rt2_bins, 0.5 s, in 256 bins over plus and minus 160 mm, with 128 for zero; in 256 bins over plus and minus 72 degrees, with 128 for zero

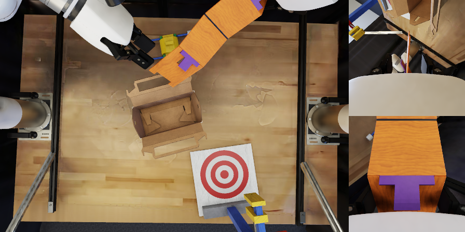R 254 -134 410, 29 50 -82, 40 71 58, 82. L 130 81 361, -41 -71 -57, 80 3 -60, 50. Camera -20 20 860, 3 0 -100, 2 -100 0

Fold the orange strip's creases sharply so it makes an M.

0 128 128 128 128 128 128 140 105 85 91 126 125 127 111
